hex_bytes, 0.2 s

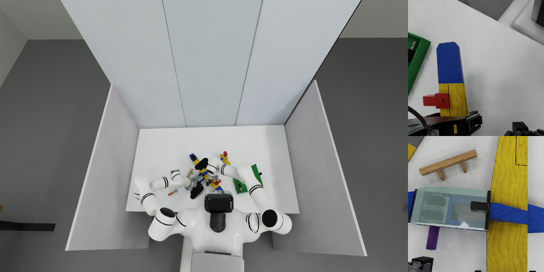R 28 1453 397, 1 100 0, 75 -1 66, 61. L -58 1456 347, 33 94 6, -75 30 -59, 0. Camera 1522, -2 89 46, 100 2 0

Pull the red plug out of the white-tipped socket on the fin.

80080080080080080000F80E7F67E6800800800FFF
